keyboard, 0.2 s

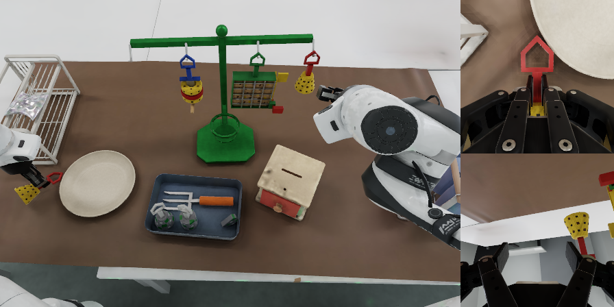R 278 558 509, 17 63 76, -96 -8 28, 79. L -560 809 399, 2 100 -1, 73 -2 -68, 12. Camera 856, 0 85 52, 100 0 0

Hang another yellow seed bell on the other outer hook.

R> d15 f4 s11 k3 e4 j2 x1 L> r11 x12
